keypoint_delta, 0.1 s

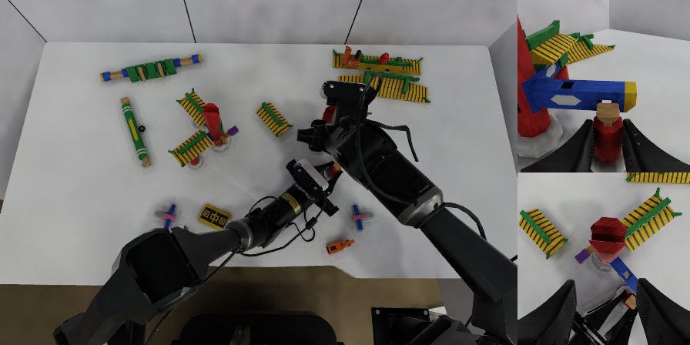R 141 579 254, 3 87 50, 100 2 -10, 47. L 169 707 221, 74 25 62, 64 1 -77, 22. Camera 750, 0 96 29, 100 0 0

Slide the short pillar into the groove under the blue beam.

R500500502498501501507499499 L505498504486499516513500483
